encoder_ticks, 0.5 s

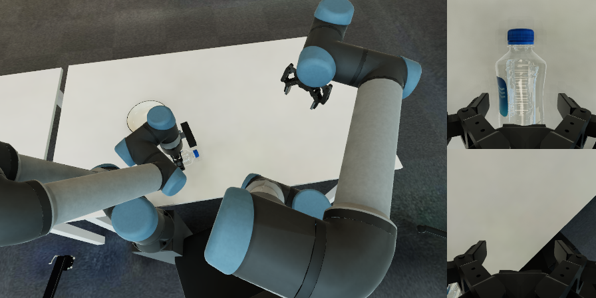R joints -204 -116 117 -89 -90 17, 326 -252 311, -3 1 -100, -66 -75 1, 85. L joints -227 -107 155 -137 -90 22, 259 171 52, -1 0 -100, -93 -36 0, 85. Camera -165 -5 954, 45 0 -89, -4 -100 -2
-278,726,3378,1034,1023,2245,85,-531,826,3811,487,1024,2298,85

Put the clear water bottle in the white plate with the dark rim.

-278,726,3378,1034,1023,2245,85,-532,921,3846,354,1028,2291,45
